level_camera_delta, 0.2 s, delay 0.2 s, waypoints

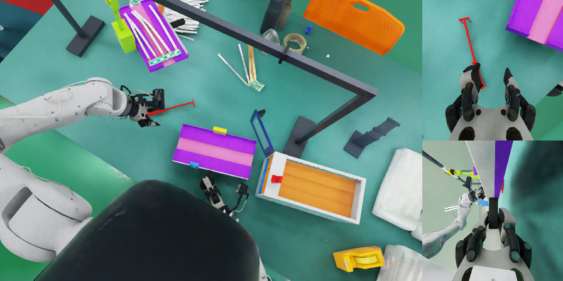R -20 909 75, -45 0 90, 0 100 0, 19. L -209 885 308, 51 86 5, 10 -1 -100, 48. Camera 982, 0 97 24, 100 0 0

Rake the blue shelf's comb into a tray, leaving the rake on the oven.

R508509469500504500481 L480528539500487500501
